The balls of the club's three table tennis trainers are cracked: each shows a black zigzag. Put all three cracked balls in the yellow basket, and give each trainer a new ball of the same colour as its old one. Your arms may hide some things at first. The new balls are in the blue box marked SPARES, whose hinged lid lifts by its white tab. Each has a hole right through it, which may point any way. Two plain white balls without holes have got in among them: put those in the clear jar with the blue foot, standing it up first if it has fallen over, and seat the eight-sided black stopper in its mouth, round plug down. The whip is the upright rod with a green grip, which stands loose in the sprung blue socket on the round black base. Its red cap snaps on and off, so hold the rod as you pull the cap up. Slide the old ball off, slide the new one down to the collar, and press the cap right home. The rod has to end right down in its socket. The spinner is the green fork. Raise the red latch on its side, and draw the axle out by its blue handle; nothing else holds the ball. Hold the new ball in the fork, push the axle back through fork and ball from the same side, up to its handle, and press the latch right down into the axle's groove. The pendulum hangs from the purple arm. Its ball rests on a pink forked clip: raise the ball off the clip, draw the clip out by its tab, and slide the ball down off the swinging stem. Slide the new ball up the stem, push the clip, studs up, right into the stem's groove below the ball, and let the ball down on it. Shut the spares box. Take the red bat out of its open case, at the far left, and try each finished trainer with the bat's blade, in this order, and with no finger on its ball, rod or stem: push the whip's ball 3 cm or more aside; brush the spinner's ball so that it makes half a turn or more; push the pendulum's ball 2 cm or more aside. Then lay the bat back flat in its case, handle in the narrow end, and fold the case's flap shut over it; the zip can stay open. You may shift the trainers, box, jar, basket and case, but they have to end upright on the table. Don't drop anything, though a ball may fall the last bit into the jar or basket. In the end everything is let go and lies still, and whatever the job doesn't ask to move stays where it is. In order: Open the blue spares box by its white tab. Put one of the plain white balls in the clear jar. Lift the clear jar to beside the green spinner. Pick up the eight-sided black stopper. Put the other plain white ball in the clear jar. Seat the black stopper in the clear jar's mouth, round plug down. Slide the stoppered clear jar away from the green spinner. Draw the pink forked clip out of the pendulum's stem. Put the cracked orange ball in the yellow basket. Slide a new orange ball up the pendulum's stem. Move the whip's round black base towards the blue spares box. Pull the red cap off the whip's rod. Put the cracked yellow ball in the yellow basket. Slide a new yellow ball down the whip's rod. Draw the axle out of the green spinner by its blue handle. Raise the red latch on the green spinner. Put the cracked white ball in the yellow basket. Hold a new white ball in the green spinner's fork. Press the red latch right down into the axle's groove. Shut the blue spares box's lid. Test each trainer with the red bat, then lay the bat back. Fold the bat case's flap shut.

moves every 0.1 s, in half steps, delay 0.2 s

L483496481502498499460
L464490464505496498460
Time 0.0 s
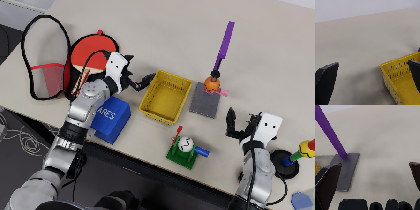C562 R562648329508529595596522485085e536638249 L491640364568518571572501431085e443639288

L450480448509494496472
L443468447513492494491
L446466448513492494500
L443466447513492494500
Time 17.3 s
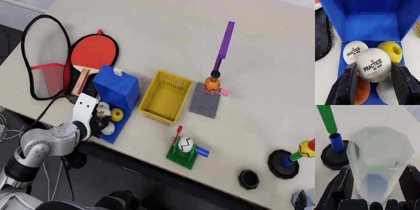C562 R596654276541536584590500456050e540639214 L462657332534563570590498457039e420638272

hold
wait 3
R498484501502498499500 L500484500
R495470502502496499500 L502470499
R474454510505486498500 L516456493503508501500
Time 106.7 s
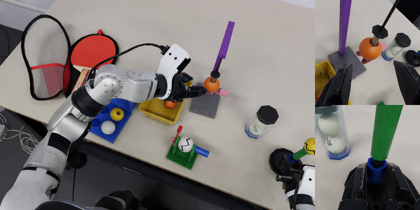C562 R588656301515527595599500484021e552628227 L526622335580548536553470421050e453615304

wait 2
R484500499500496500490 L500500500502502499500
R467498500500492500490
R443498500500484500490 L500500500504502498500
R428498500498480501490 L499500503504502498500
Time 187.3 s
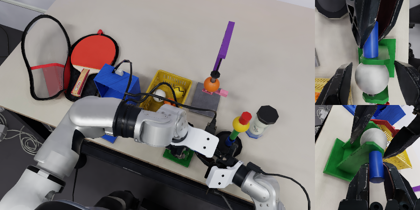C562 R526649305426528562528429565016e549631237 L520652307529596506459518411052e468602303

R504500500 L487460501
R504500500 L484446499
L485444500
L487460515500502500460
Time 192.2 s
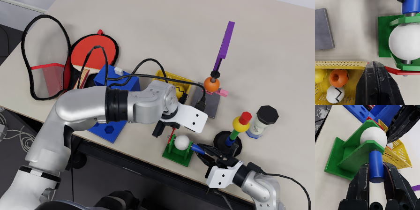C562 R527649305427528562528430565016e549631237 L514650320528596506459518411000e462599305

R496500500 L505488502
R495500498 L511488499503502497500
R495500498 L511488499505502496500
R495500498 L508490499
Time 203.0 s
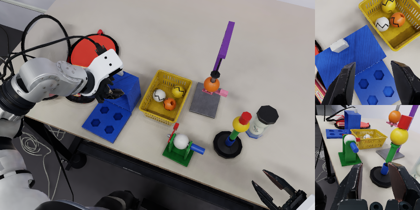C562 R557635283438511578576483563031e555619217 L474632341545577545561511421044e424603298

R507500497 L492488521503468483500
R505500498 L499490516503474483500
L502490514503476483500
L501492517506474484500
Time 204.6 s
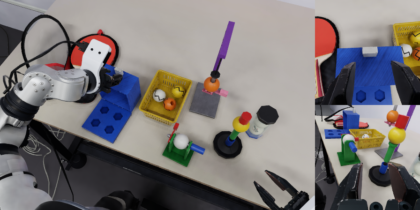C562 R558634283439511578576483562031e555619217 L472631349535567566588500453044e424611297

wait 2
L501506508502498499500
L504514518
L506518524503496501500
L506520524
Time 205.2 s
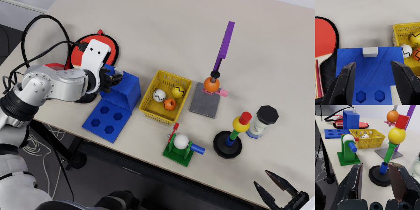C562 R558634283439511578576483562031e555619217 L472631350536566566588499453044e424612297

L506518519e521522508
L505516515e520522506
L502508510
L499506512
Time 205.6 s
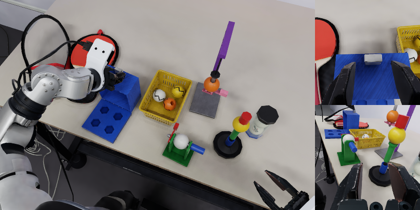C562 R558634283439511578577483562031e555619217 L474635353535566566589499454044e427614298

L505510511
L509512511
L508508507
L506506504500500500472
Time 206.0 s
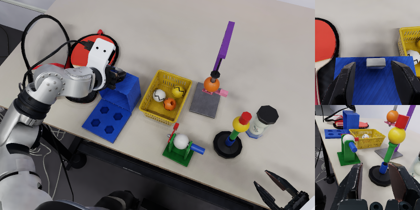C562 R558634283439511578577483562031e555619217 L473636355534566567589500455044e428615299

L504502500502500499472
L504502500502502499482
L502502499501502502494
L502502499501500502494
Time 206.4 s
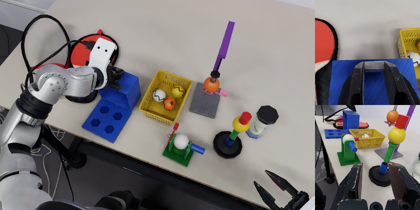C562 R558634283439511578577483562031e555619217 L474636356534565568589499455022e429616299

L502502499499500503494
L502502499500500500504
hold
hold
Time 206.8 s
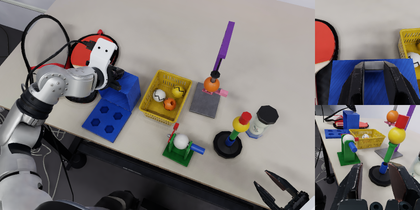C562 R558634283439511578576483562031e555619217 L474636356534565568589500455022e429616299

hold
hold
L495498489509500496500
L491494480518500492500
L486488465531502486500
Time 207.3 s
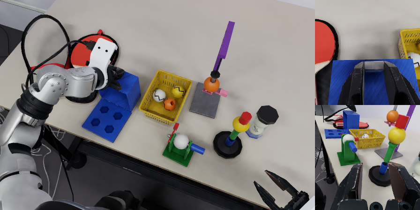C562 R558634283439511578577483562031e555619217 L474636356534564568589500455022e428616298

L483488457536502483500
L480488452542502481500
L478490453542502481500
L478494451543502483500
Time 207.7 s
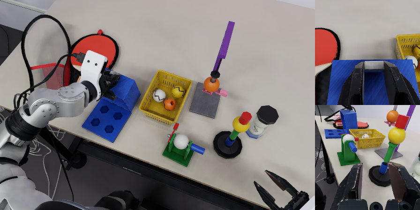C562 R558634283439511578576483562031e555619217 L471634350540544580590498456022e419623288

L478498453545502482500
L478504453543500483500
L476508452543500483500
L474518448536500488500
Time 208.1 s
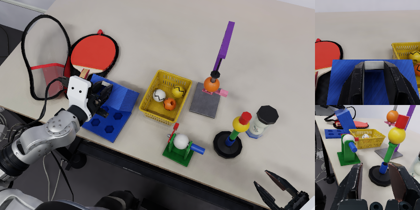C562 R558634283439511578577483562031e555619217 L467633341544516588590497456022e413630272

L472528444529500491500
L471542441517500499490
L470554439507500501490
L473564442502500504504e512506429
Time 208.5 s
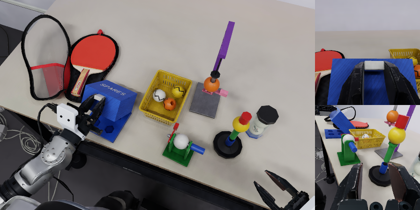C562 R558634283439511578577483562031e555619217 L462636332545495589589498455022e413636256

L475572445e519508436
L478576453495502504500
L482574460494502505500
L490556474494502505500
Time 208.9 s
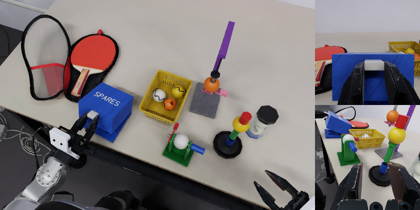C562 R558634283439511578577483562031e555619217 L458645324545492589589499455022e415637246

L497542479493502503490
L502532481493504503490
L516524477492506501490
L526520475492508501490
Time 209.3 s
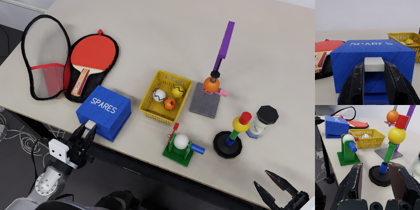C562 R558634283439511578577483562031e555619217 L456650321545491589589500455022e417638243

L525516478493508503490
L529514476493508503490
L529512476493508503490
L528510474492508501490
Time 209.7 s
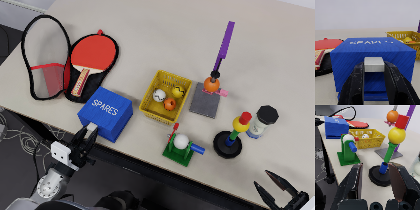C562 R558634283439511578577483562031e555619217 L458651320545492589589500454022e418638243

L529510476494510501490
L527510477494508501490
L527510477496508500490
L527508477496508500490
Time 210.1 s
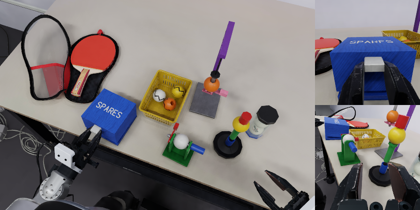C562 R558634283439511578577483562031e555619217 L461651318547493588588500453022e418638242

L521508479496508500490
L519508483494508501490
L517508484495508502521
L515508484494508501521
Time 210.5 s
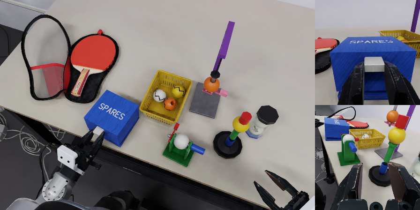C562 R558634283439511578577483562031e555619217 L462651317547493588588500453022e418639242

L511506486498506501515
L506504489
L505502491
L502504495
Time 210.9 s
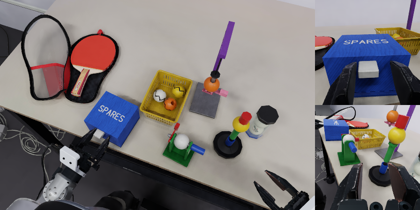C562 R558634283439511578577483562031e555619217 L464651316550495586586500450041e418638241

L501502497
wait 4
L495482498498498501500
L488462499
L463442515492490506506
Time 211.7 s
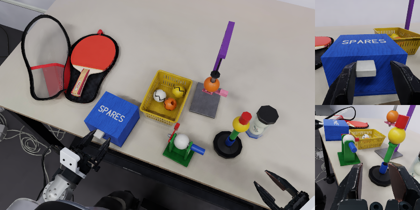C562 R558634283439511578577483562031e555619217 L464652315551496586586500449042e417637241

L441432534487482510506
L438446557480480514500
L447462572479480512500
L454478574478480510500
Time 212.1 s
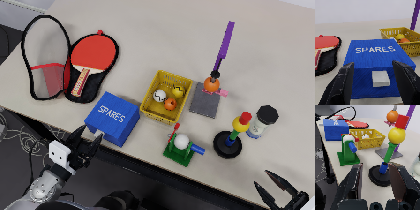C562 R558634283439511578577483562031e555619217 L457643318546507589589502454047e411630243

L460492575477482508500
L464500580475482507500
L465506586473482508500
L468506561481486506500
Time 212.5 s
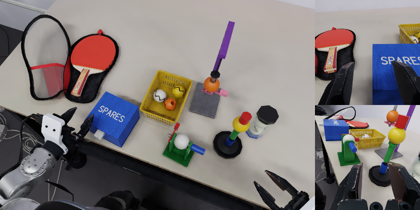C562 R558634283439511578577483562031e555619217 L452642330539521590592502460047e406626253

L466512560480486505500
L461512568478486505500
L459512584475486507500
L466516555480488505500
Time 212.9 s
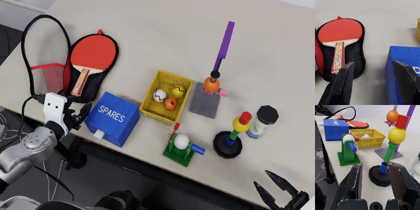C562 R558634283439511578577483562031e555619217 L448644341532534588594500465047e406624264

L465518553480488505500
L465514558480488505500
L464508567478488505500
L466512555480488505500
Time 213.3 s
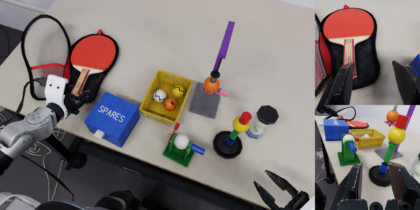C562 R558634283439511578577483562031e555619217 L445648351527547584595500470047e409623274

L470506536486490504500
L474502529491492504500
L477494530495492502500
L478488534496492502500
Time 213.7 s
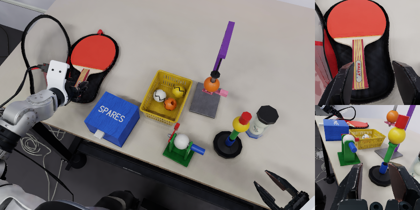C562 R558634283439511578577483562031e555619217 L442652357523557579596499473047e412621282

L478490530498492501500
L483490525498494501500
L486488526498494501500
L486486526498494501500
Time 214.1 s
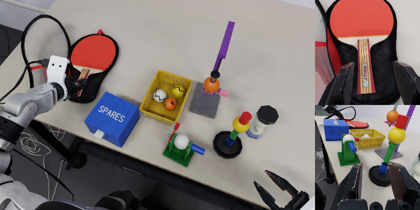C562 R558634283439511578577483562031e555619217 L440653360521560577597499474047e414620285

L485488525498494501500
L487488519500494500500
L491484515504494498500
L494482511505496498500
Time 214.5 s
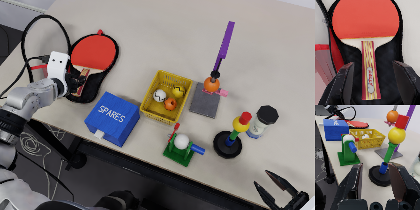C562 R558634283439511578577483562031e555619217 L439654363519563575597500476047e416620288

L494478511505496498500
L495476513507496497500
L495476513507496497500
L496478511505496498500
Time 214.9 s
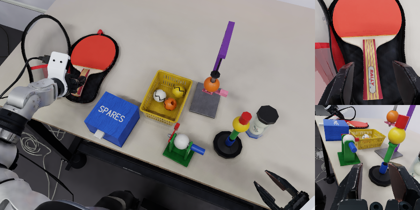C562 R558634283439511578577483562031e555619217 L439654363519564575597500476047e417620288

L497484508
L497490503
L496496502
hold
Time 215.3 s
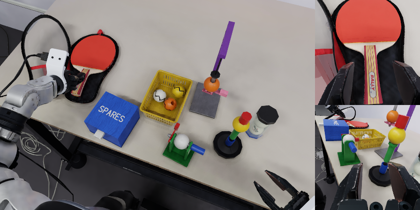C562 R558634283439511578577483562031e555619217 L438652364518562577597500477047e417619288

hold
hold
hold
L502514505
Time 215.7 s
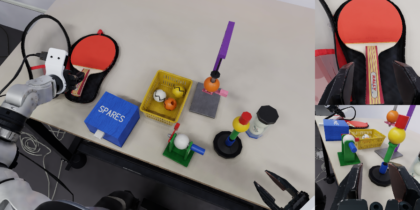C562 R558634283439511578577483562031e555619217 L438651364518562577597500478047e417620289

L504528514500498500500
L505544520
L504550518498498501500
L501542513
L501536508
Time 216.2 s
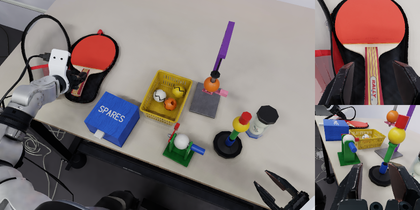C562 R558634283439511578577483562031e555619217 L438657367517561577598498479047e420622290

L503532507
L505528506
L504524505
L505518502
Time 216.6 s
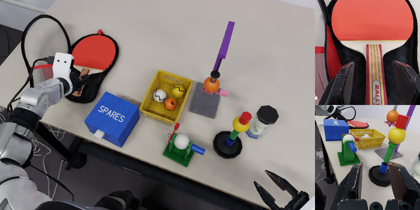C562 R558634283439511578577483562031e555619217 L438661369516562577598498480047e422623291

L505518502
L508518503
L508522503
L508520503
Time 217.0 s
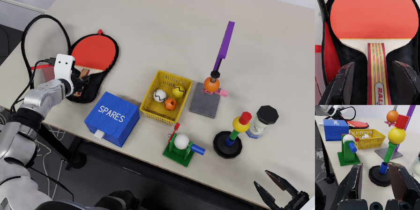C562 R558634283439511578577483562031e555619217 L438664370516562577598499481047e424624292

L506514499501502502460
L506508499501502502460
L508504499501502502465
L508506499499502503472
